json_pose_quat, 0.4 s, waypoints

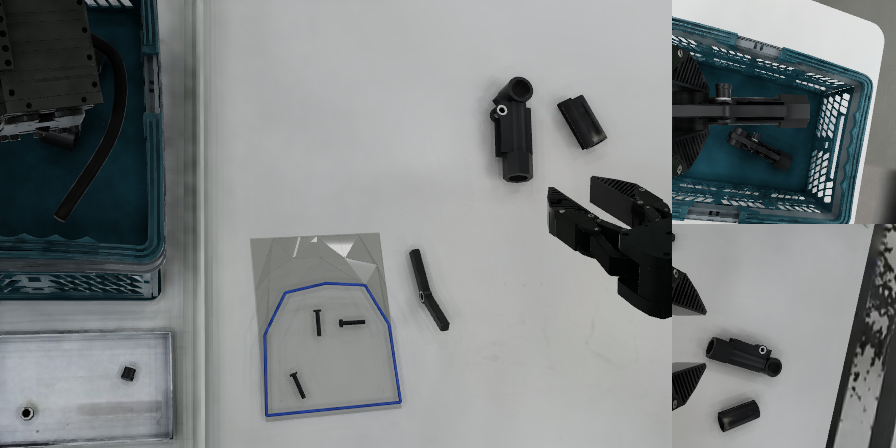R 522 -229 136, 63 10 -77, 23 -97 7, 39. L 566 260 231, 30 12 -95, 21 -98 -6, 30. Camera 295 193 846, 26 -25 -93, -6 -97 24
{"right": {"position": [0.522, -0.229, 0.136], "rotation": [0.007, -0.933, -0.123, -0.340], "gripper": 0.039}, "left": {"position": [0.566, 0.260, 0.231], "rotation": [0.046, -0.982, -0.098, -0.158], "gripper": 0.030}}

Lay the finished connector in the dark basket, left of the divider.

{"right": {"position": [0.544, -0.228, 0.097], "rotation": [-0.015, -0.930, 0.040, -0.365], "gripper": 0.038}, "left": {"position": [0.574, 0.275, 0.096], "rotation": [0.059, -0.980, -0.118, -0.148], "gripper": 0.000}}
